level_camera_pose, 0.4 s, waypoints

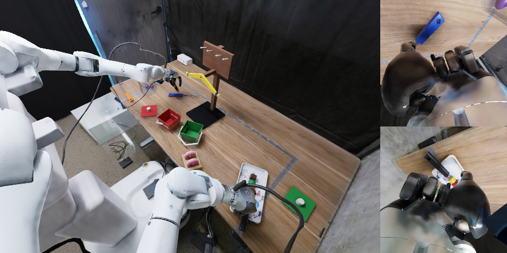R 181 659 195, 6 99 13, -97 3 24, 45, tips -26 -134 246, -24 -190 246, -5 -142 145, 21 -138 143, 37 -147 131. L -89 679 929, 19 98 -1, 7 0 100, 50, tips -46 138 233, -47 199 231, -20 155 132, 0 156 130, 15 166 116. Camera 750, -1 76 65, 100 1 0
R545665299506599513403503524045t500500500i500500500m500500500r500500500l500500500 L478670482519598499507500600050t500500500i500500500m500500500r500500500l500500500

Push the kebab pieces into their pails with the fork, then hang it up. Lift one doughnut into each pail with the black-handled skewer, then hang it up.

R554664287506599514409499542047t500499500i500501500 L478670482519598499507500600049
